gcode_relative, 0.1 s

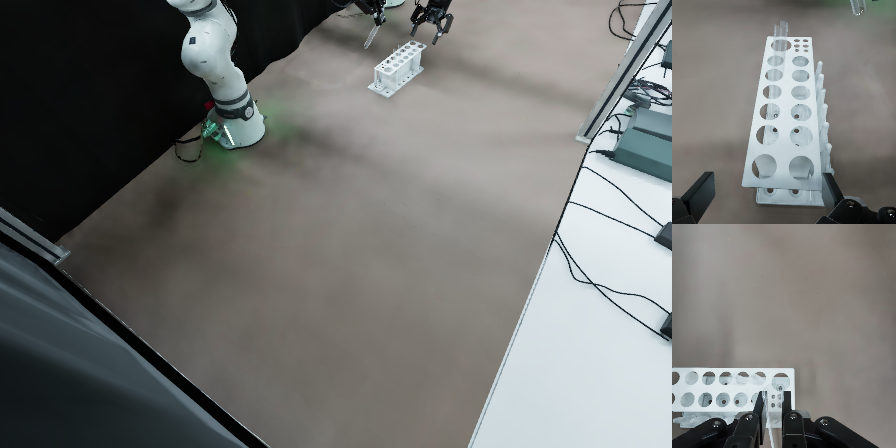R 282 -83 256, 49 -8 -87, -15 -99 0, 15. L 357 110 111, -8 -69 -72, -99 12 -1, 88. Camera 859 -1134 859, -36 44 -83, 83 55 -7

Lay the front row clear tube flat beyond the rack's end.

T1 G91 G1 X0.6 Y-7.1 Z-3.0 A0.3 B2.1 C0.0 S0.3
T2 G91 G1 X0.9 Y4.9 Z5.8 A0.0 B0.2 C-0.1 S88.2
